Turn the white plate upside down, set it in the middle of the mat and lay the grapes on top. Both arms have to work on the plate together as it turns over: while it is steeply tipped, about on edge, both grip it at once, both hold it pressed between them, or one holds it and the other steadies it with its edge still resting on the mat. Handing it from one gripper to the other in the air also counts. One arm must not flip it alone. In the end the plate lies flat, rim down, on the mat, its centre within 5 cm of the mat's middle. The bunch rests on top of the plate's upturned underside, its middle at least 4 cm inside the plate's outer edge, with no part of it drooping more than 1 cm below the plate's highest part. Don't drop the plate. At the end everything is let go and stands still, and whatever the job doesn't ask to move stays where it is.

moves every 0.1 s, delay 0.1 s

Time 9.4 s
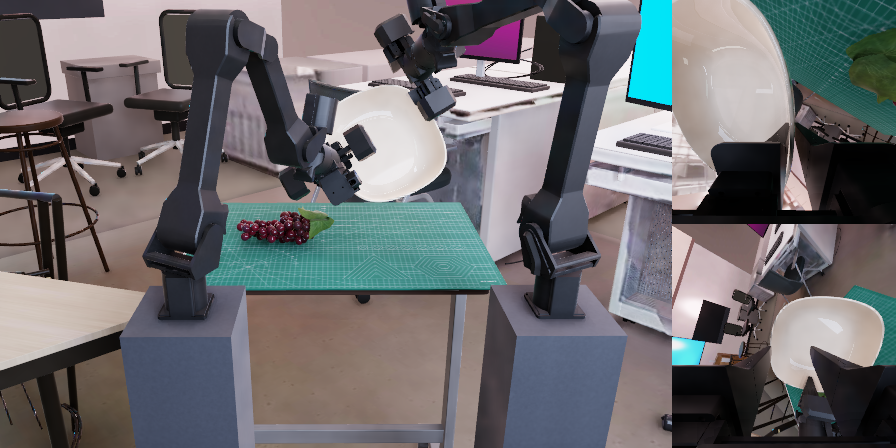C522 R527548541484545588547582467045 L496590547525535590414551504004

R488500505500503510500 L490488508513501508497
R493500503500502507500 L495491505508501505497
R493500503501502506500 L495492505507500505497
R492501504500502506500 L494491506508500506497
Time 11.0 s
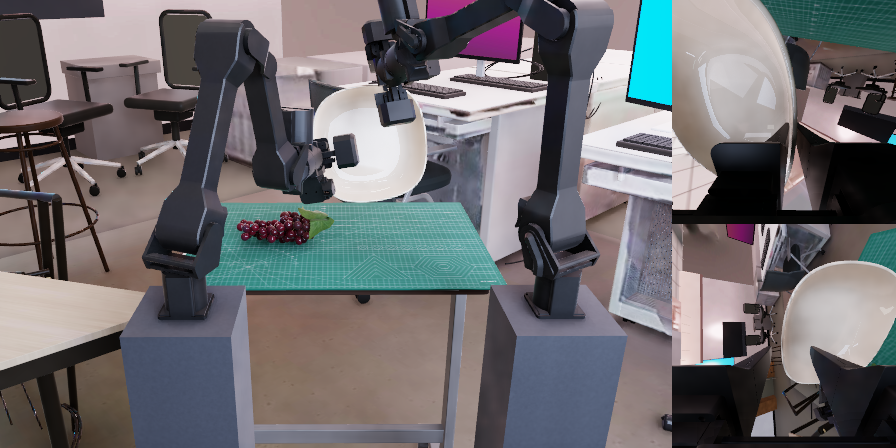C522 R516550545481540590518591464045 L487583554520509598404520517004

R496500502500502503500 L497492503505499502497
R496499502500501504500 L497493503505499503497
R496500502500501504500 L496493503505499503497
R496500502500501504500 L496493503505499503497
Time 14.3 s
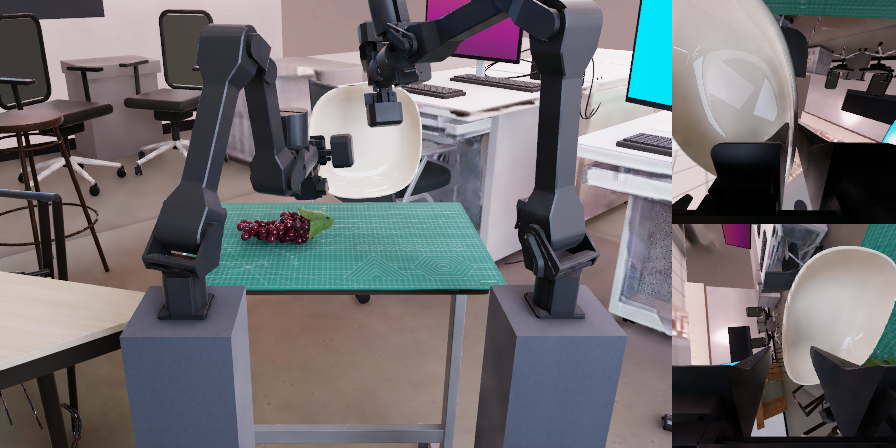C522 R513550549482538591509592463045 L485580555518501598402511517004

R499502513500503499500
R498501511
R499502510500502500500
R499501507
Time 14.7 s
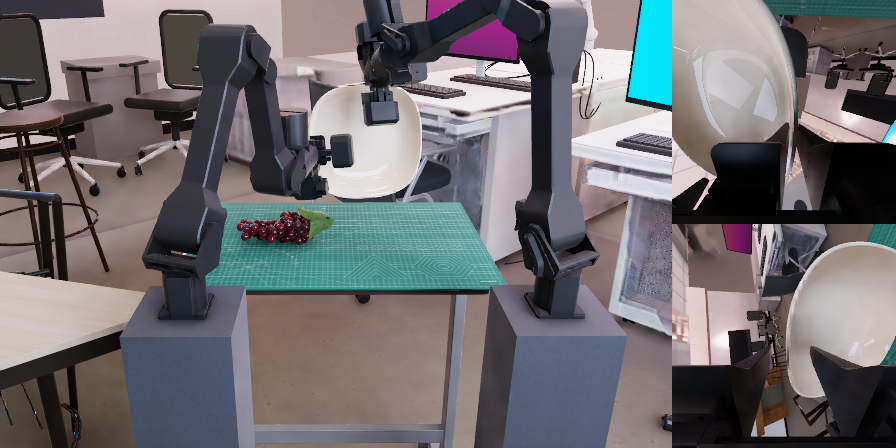C522 R513551553485538591509592463045 L485580555518501598402511517004

R499501506
R499502506
R499503506
R499502506
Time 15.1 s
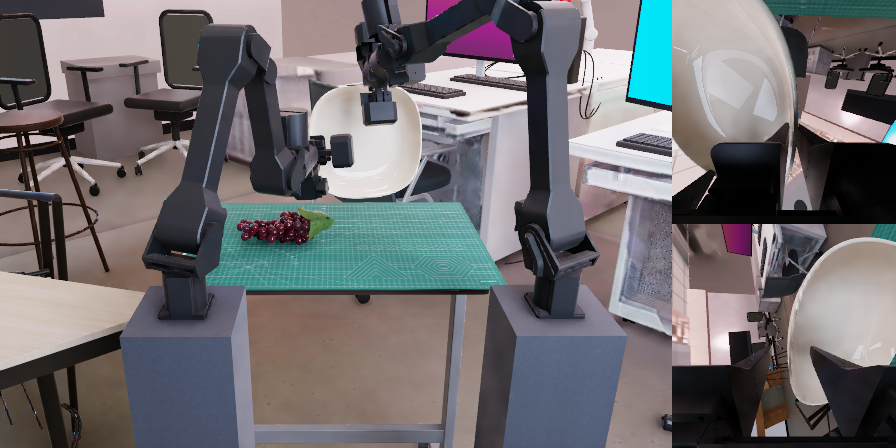C522 R512552556486538591509592463045 L485580555518501598402511517004

R499502505
R499502505
R499502504
R499501504
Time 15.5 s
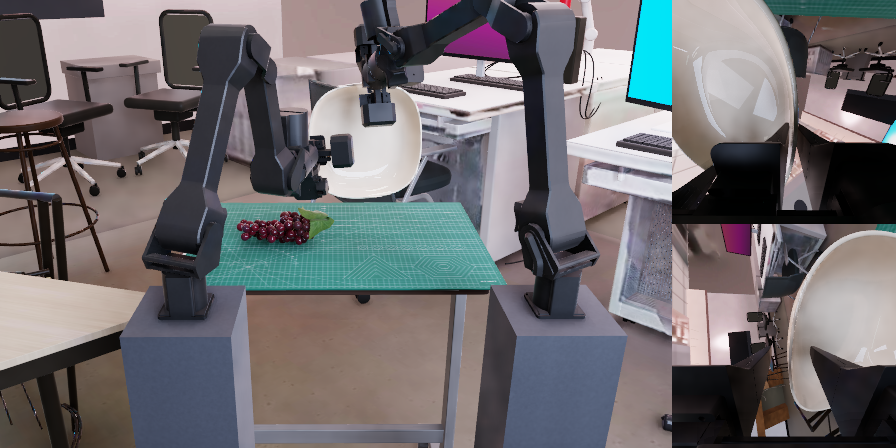C522 R512552558486538591508592463045 L485580555518501598402511517004

R499501505
R499502505
R499501504
R498501504
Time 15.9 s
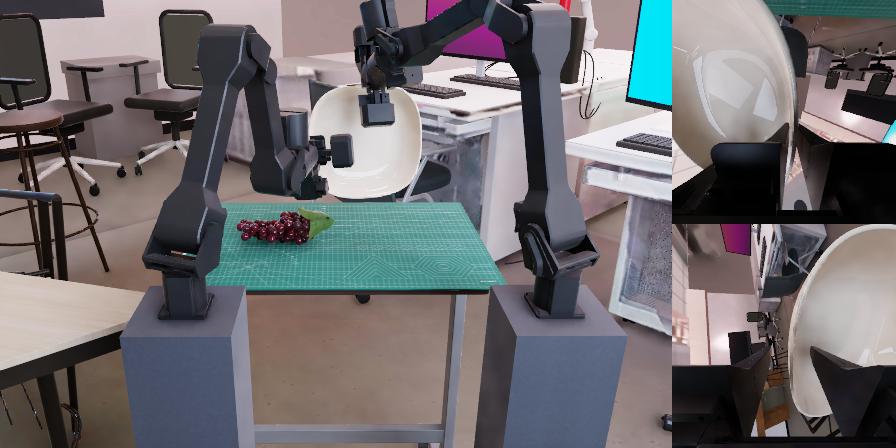C522 R512553560486538591508592463045 L485580555518501598402511517004

R499501505
R499502505500500499500
R499502504
R500501502
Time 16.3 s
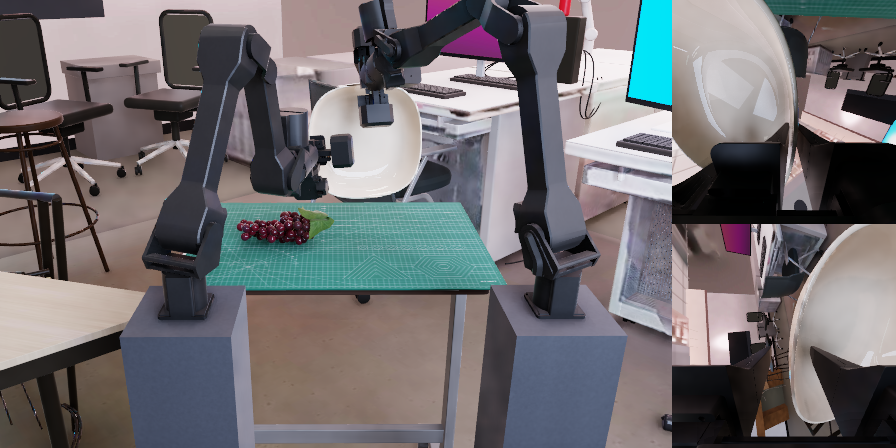C522 R511554561486538591509592463045 L485580555518501598402511517004

hold
hold
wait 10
R500500500500500500460
R499500500500500500460
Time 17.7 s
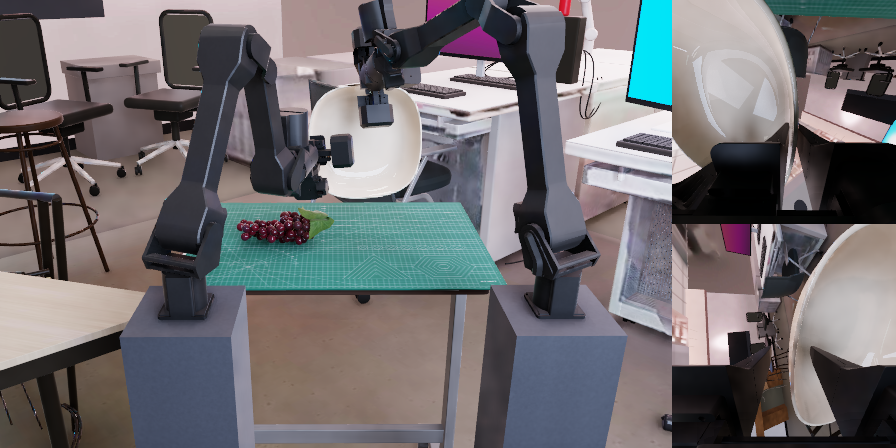C522 R512554561486538591509592463030 L485580555518501598402511517004

R500499500500501500470
R500499500500500500491
hold
hold
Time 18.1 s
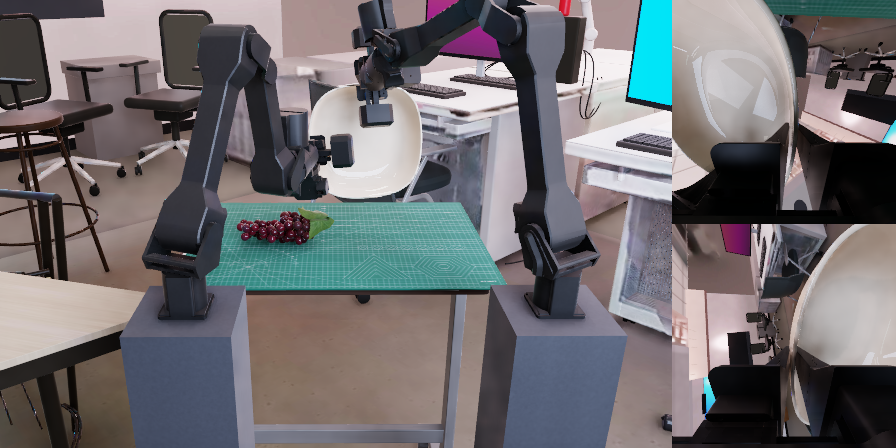C522 R512554561486538591509592462004 L485580555518501598402511518004

hold
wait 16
L499500494499501500540
L497502488498501500540
L497501485498501499540
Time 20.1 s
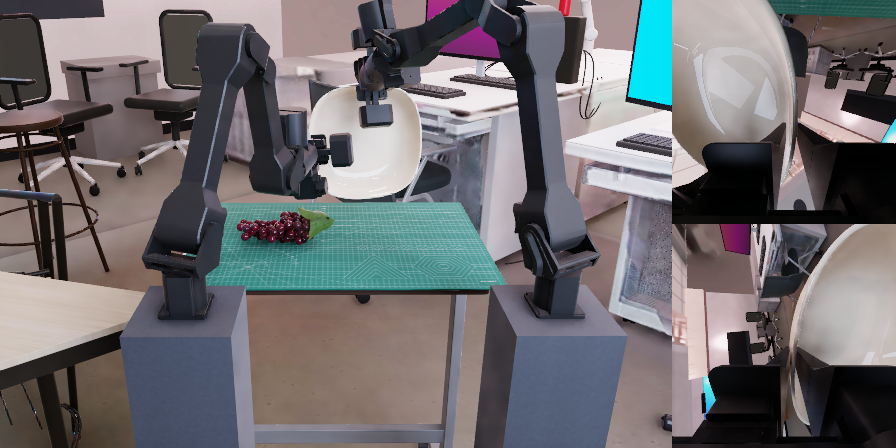C522 R511555561486540591510592461004 L485578553518500598402512518033

R500497500 L497505485497501500540
R500497500 L497505485497501500535
R500497500 L498504485498502500524
L497505485495502498500
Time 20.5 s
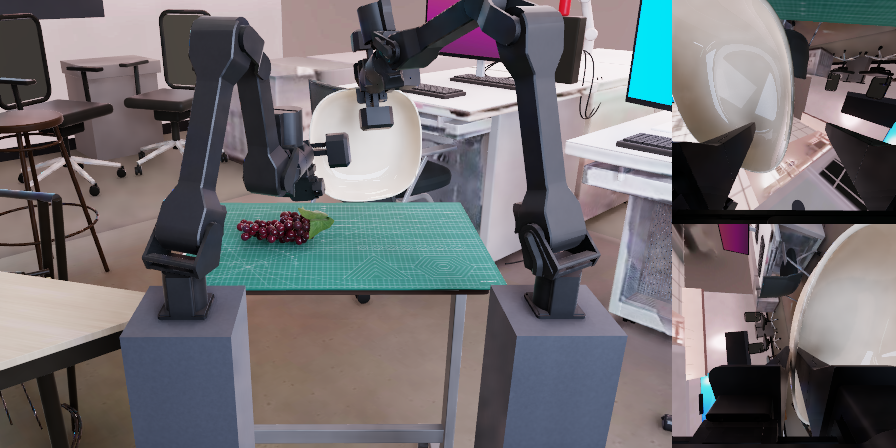C522 R511555561486540591510592461004 L484579548519502598403514519088

L496506485493501497500
R505500500500501500496 L495509486488501495500
R510500500500502500496 L493511487485501493500
R513499500500503500496 L493511491482500491500
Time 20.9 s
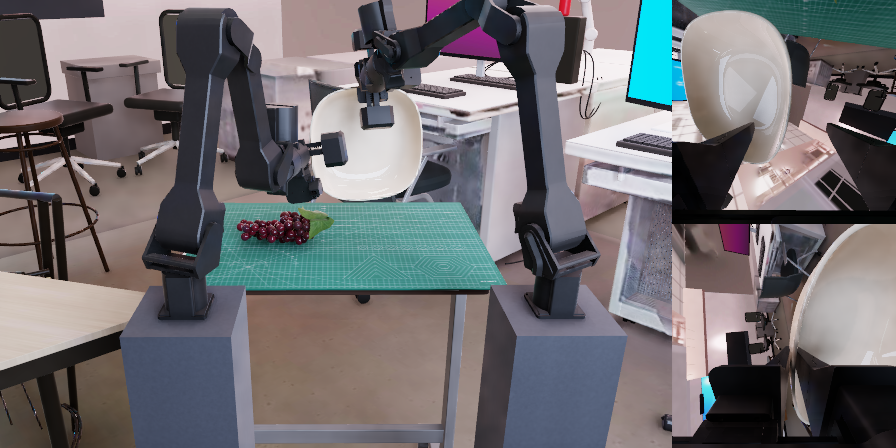C522 R513555561487539591509592462004 L482580542521513597405524518085

R513499500 L492512494481499491500
R513501500500502500496 L492512497481498490500
R513502500500502500496 L493511498482497490500
R512501500500503501496 L493511498482496490500
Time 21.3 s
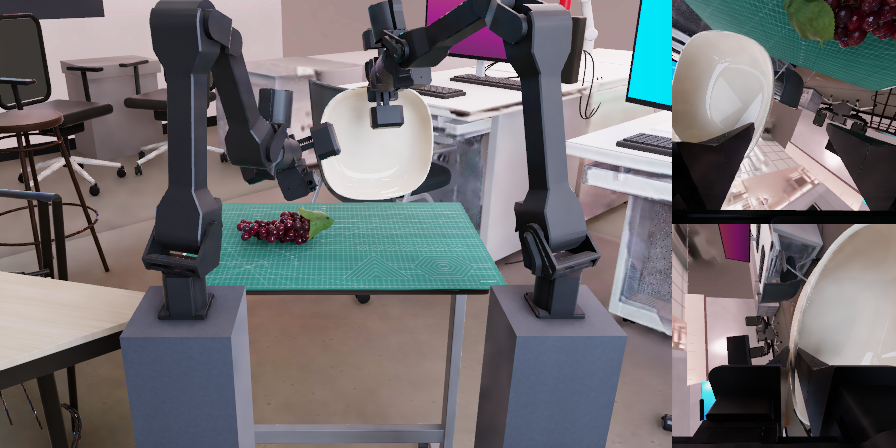C522 R518555562490539591508592461004 L479583541522533592409540507085

R513501499 L493511498482496490500
R512500499500502500496 L494511499482495490500
R513500500500503500496 L494511499482494491500
R508500500 L494512499482493491500
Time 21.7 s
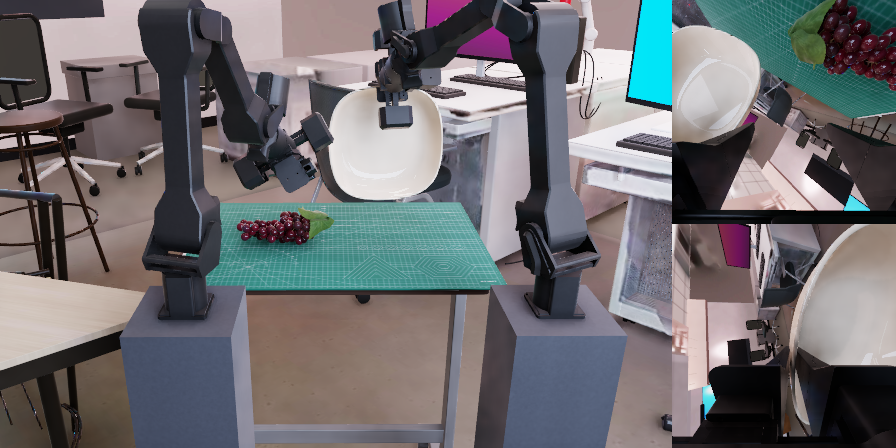C522 R523554561493539592506592461004 L476587540521552583416552489085

R503500500 L493511499482493491500
L494511499483493490500
L494513499483492491500
L494513499483491491500
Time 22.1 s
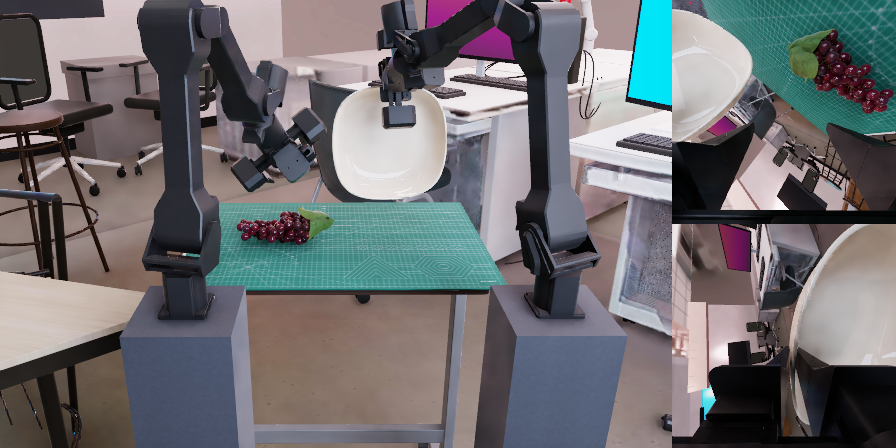C522 R524554561494539592506592461004 L473590540520568571427558465085

L493513499482491491500
L493513498483490491500
L493513498483490492500
L494514498483489493500
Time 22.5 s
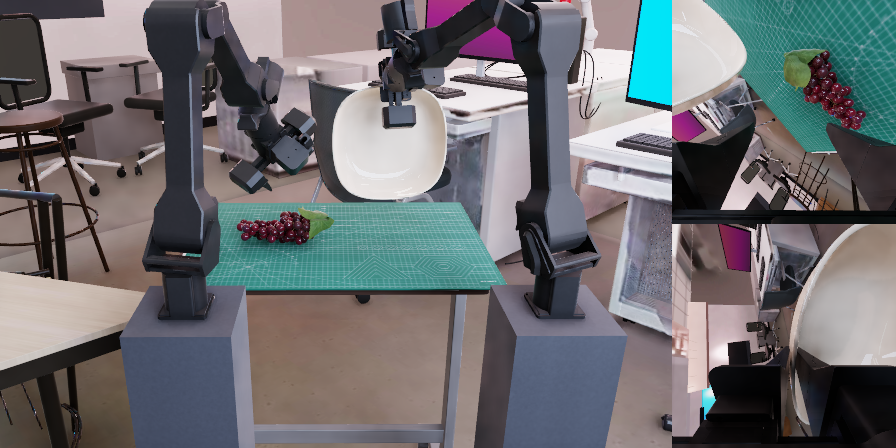C522 R524554561494539592506592461004 L471593540520578559439557445085

L494513498483489493500
L494513498484489492500
L494513499485489493500
L496510498490493496500
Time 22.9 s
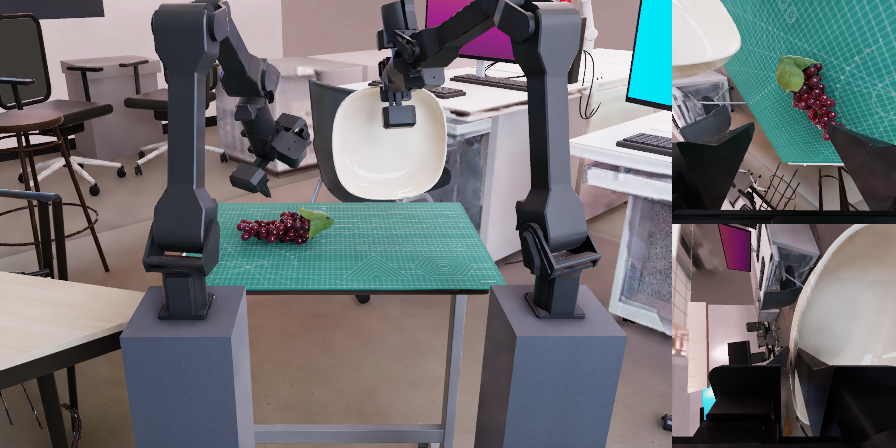C522 R524554561494539592506592461004 L468598540520588543456548424085

L497508498490494496500
L497510498489493496500
L496509499489492496500
L496509498490492497500
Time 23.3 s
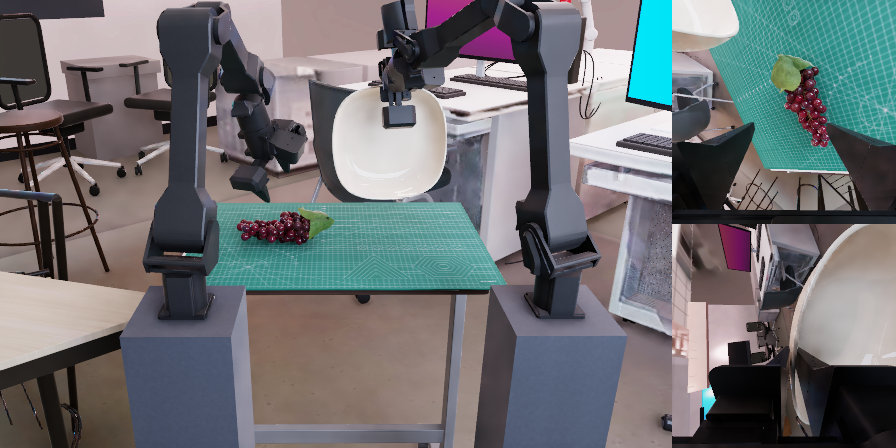C522 R524554561494539592506592461004 L467600540521591535465540415085

L497509498491493497500
L496508498492494497500
L497508498492495497500
L497507498492495497500
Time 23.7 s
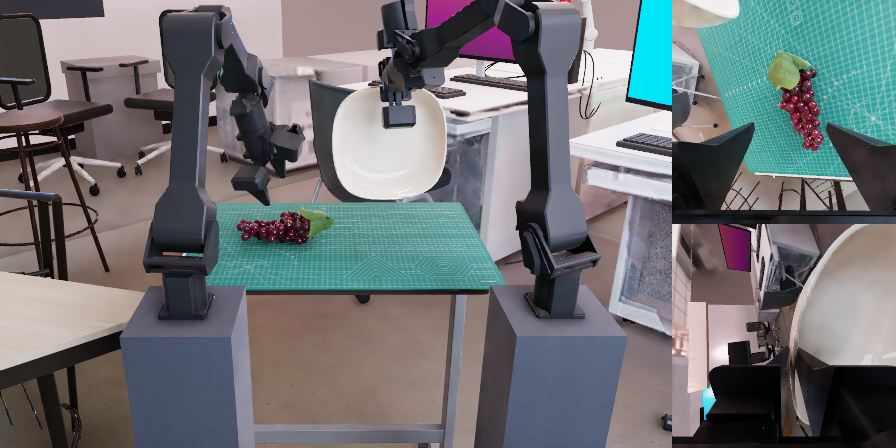C522 R524554561494539592506592461004 L466602540522594527475533409085

L497508498493495498500
L498507498493495498500
L498507498493495498500
L498506498493494498500
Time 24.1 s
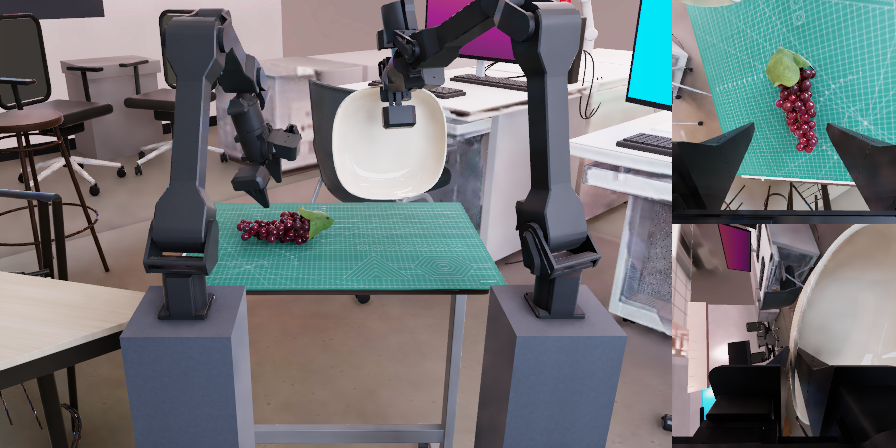C522 R524554561494539592506592461004 L466603540523595521482525405085

L499505497495497499500
L499505498495497499500
L498506498494496498500
L497507498493495498500
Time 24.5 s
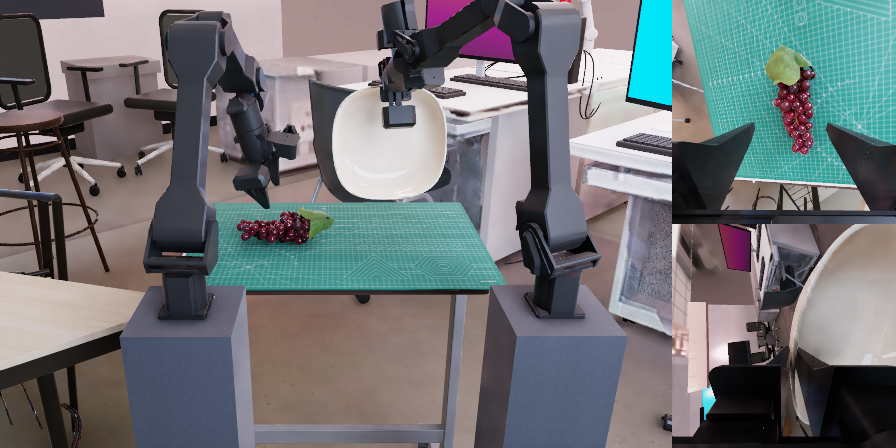C522 R524554561494539592506592461004 L465605540523596517489520403085

L497507498493494498500
L498507498493495498500
L499505498495497499500
L500503498
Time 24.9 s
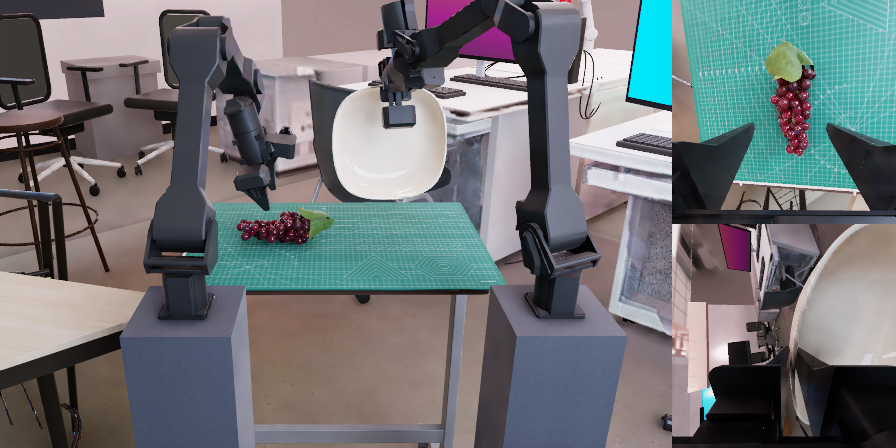C522 R524554561494539592506592461004 L464606540525596511496512401085

L500503498
L500503498
L499503498
L500503498
L500502498
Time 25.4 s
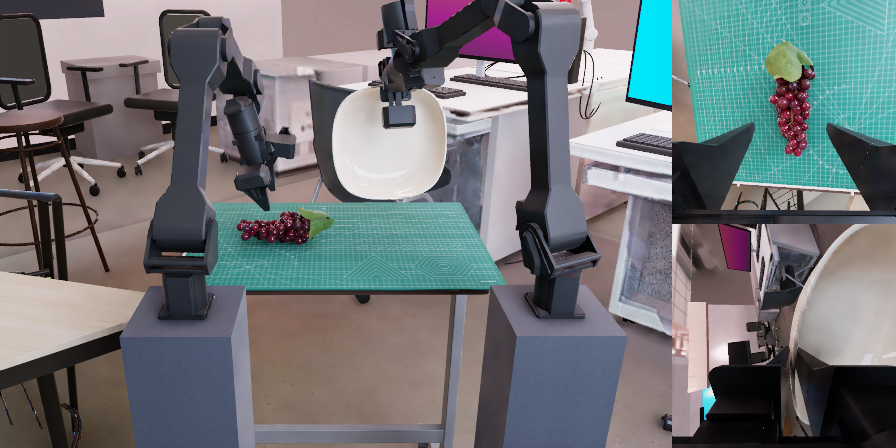C522 R524554561494539592506592461004 L464606540525596511496512401085

hold
hold
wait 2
L502506501
L504512500500499500500
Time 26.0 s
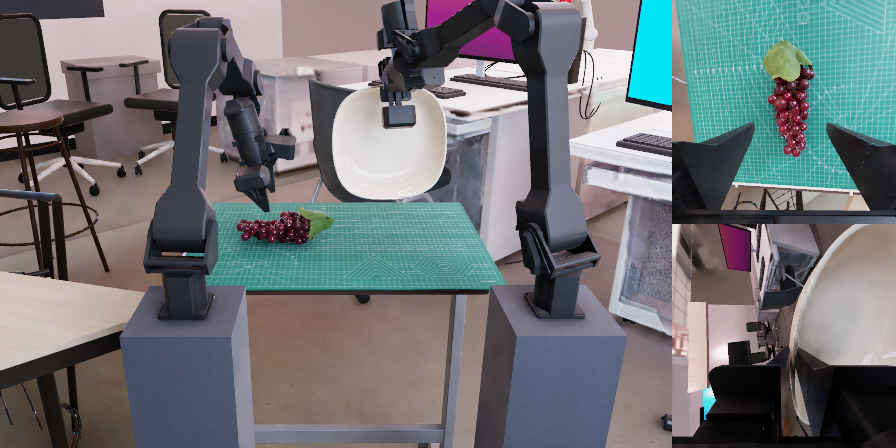C522 R524554561494539592506592461004 L464607539524596510496511401085

L505515500
L504515500500498500500
L504513501
L503513500500498500500
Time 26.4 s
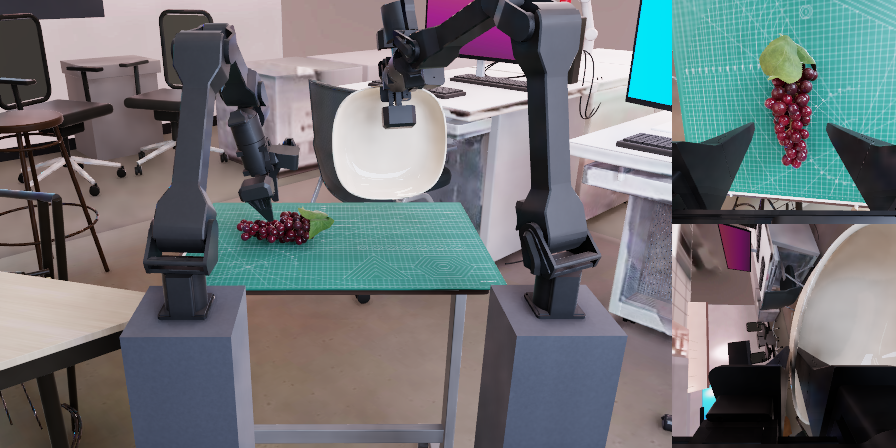C522 R524554561494539592506592461004 L466613539524596511498512401085

L503511500
L503511500500498500500
L503507500
L502506501
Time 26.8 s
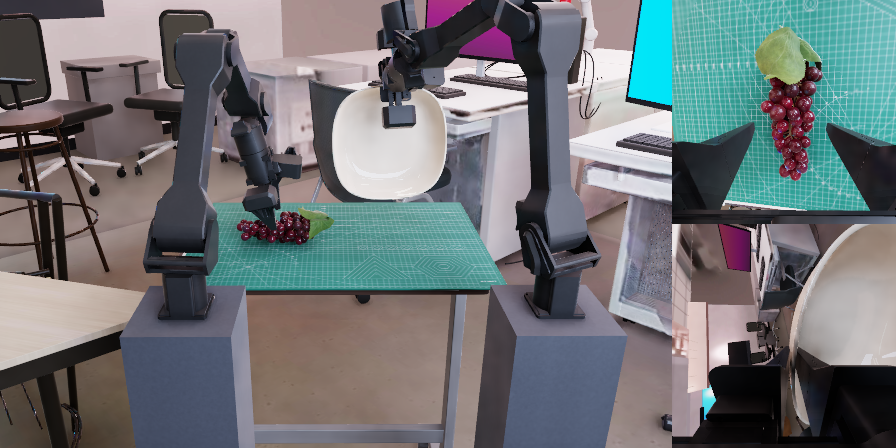C522 R524554561494539592506592461004 L467617539524596511501512401085

L501507501
L501507501
L501506501
L502506501
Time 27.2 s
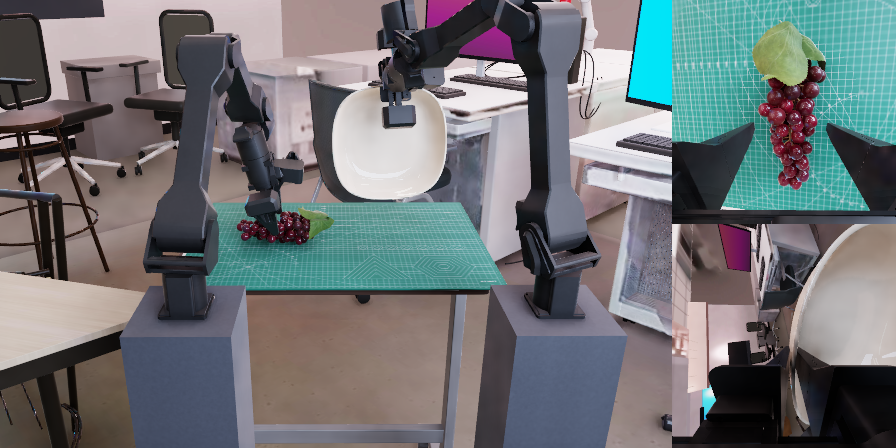C522 R524554561494539592506592461004 L468619540524596511500512401085

L501506501
L501505500
L501504501
L501505500
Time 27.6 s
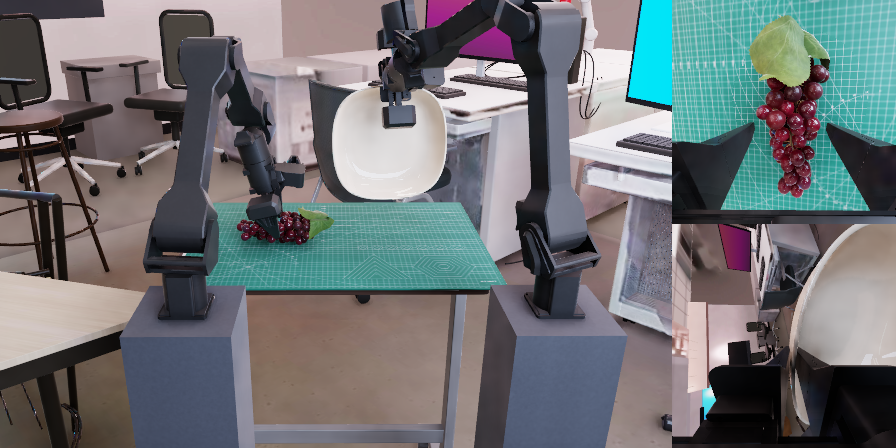C522 R524554561494539592506592461004 L468621540524596511500512401085

L501505500
L502505501
L501505501
L501505501
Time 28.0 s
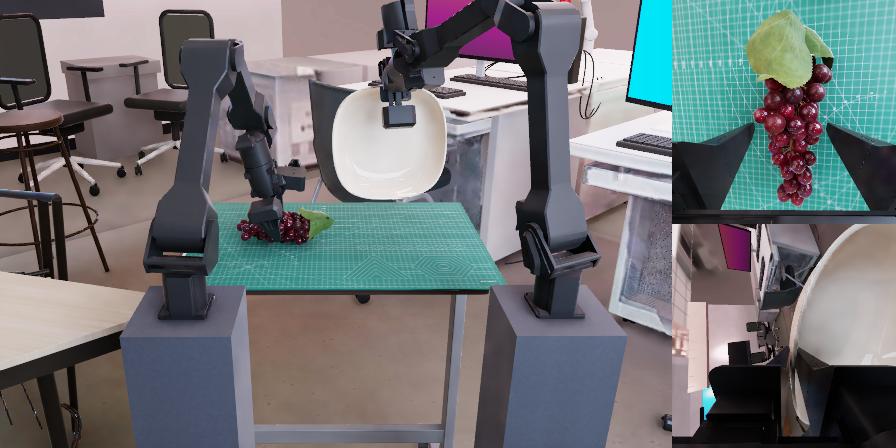C522 R524554561494539592506592461004 L469623540524596511500512401085

L501504502
L502505501
L501503501
hold
